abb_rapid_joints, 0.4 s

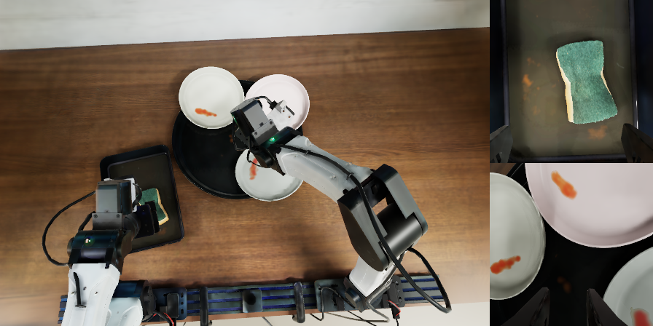R joints 34 105 67 -19 16 74, 401 -28 95, 59 9 -80, -54 -70 -47, 25. L joints -2 46 32 -51 -5 -9, 193 255 110, 42 8 -90, 17 -99 -1, 75. Camera -4 13 929, 36 -2 -93, -5 -100 0
T_ROB_R: MoveAbsJ [34.1,104.8,67.0,-18.7,15.7,73.6], vmax, fine, tool0;
T_ROB_R: g_MoveTo 25.2;
T_ROB_L: MoveAbsJ [-2.2,45.6,31.8,-50.7,-5.0,-9.4], vmax, fine, tool0;
T_ROB_L: g_MoveTo 74.9;

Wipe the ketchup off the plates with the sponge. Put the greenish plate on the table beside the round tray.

T_ROB_R: MoveAbsJ [33.5,113.0,78.5,-22.6,8.9,82.2], vmax, fine, tool0;
T_ROB_R: g_MoveTo 24.2;
T_ROB_L: MoveAbsJ [-1.9,50.4,32.5,-47.5,-5.3,-10.1], vmax, fine, tool0;
T_ROB_L: g_MoveTo 73.9;
